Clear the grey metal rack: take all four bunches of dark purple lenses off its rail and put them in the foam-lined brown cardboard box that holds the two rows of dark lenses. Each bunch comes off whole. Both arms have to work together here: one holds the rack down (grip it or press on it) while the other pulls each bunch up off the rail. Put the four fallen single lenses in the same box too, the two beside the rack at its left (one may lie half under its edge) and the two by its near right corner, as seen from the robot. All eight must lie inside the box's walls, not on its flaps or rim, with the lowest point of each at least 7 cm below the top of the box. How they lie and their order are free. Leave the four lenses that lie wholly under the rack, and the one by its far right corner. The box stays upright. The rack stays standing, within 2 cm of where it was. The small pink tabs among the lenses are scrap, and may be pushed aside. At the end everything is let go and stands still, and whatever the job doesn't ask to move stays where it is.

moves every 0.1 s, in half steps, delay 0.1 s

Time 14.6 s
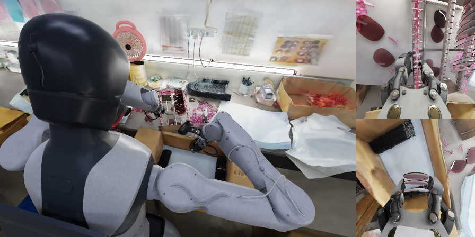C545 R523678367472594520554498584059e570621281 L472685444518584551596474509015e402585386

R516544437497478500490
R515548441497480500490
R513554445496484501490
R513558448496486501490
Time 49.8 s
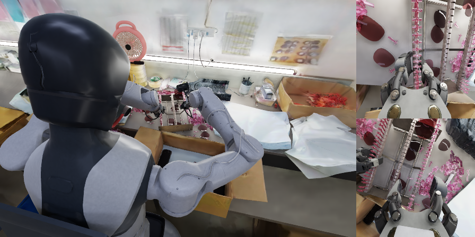C545 R511668445477575562592495540076e558630335 L472685444518584551596474509015e402585386

R475488572507516504500
R478488572507516504500
R475488572504516504500
R478486572504518504500e444506554
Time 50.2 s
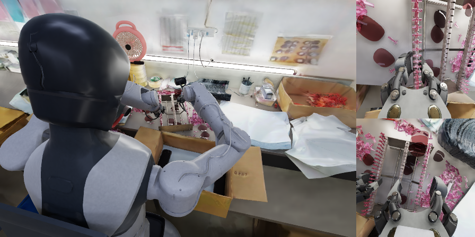C545 R507666459482572568596497528076e550631345 L472685444518584551596474509015e402585386

R476486570507516504500e443506550
R481490544504510504500
R487492535503508503500
R492488541504510501500
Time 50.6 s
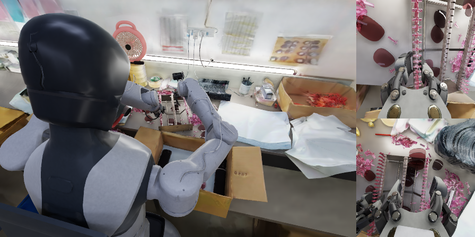C545 R504665469487570571598498520076e541631353 L472685444518584551596474509015e402585386

R490488541504510501500
R490490532503506503500
R494492525503506503500
R497492523504506501500
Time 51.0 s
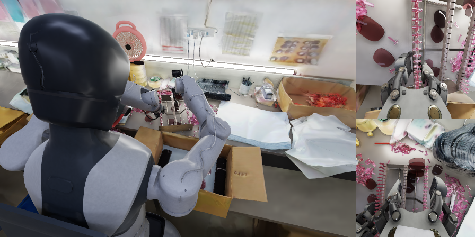C545 R502665476490569572599499514076e536630357 L472685444518584551596474509015e402585386

R496490518
R497492517501504501500
R498492518
R496490518503504500500
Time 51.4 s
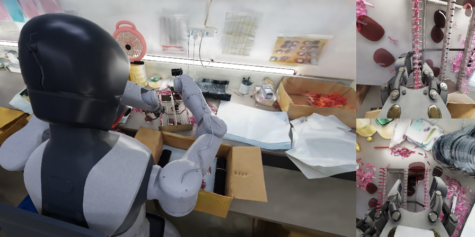C545 R501664479491568573599500512076e533630359 L472685444518584551596474509015e402585386

R498490516504504501500
R500492508
R504496504
R503496503
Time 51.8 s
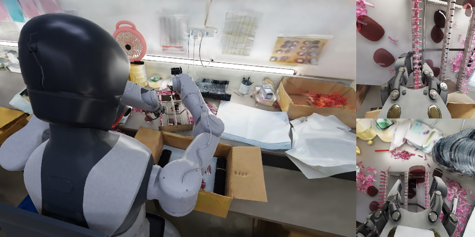C545 R501664480492567574599500511076e530629360 L472685444518584551596474509015e402585386

R503496503
R501496501
R501494501
R501496501
R501496501
R501496501
R501496501
R501496501
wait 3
R500518514
R500536525
R497552525
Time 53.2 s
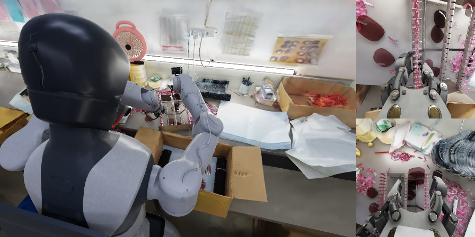C545 R501665484492566575599500510076e528630361 L472685444518584551596474509015e402585386

R495560524
R496556515
R497550506
R497530500499500499460
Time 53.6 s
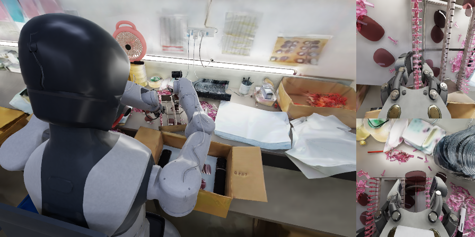C545 R501674487492566575599501510076e522632363 L472685444518584551596474509015e402585386

R499516499499500499460
R497504500499500499460
R501504499499500499460
R501504499499500499460
